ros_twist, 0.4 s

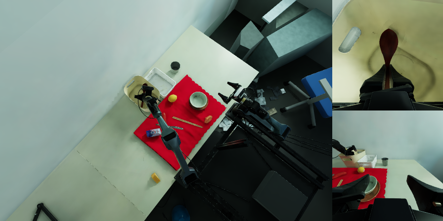R 178 -306 194, 98 -1 -19, -1 -100 -1, 100. L 609 64 69, 58 -19 -79, -71 -59 -38, 10. Camera 195 311 1376, 16 -20 -97, -77 -64 1

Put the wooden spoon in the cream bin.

right_twist: {linear: {x: 0.000, y: 0.000, z: 0.000}, angular: {x: 0.00, y: 0.00, z: 0.00}}
right_gripper: {position: 0.100}
left_twist: {linear: {x: 0.000, y: 0.000, z: -0.027}, angular: {x: -0.01, y: 0.03, z: 0.01}}
left_gripper: {position: 0.000}
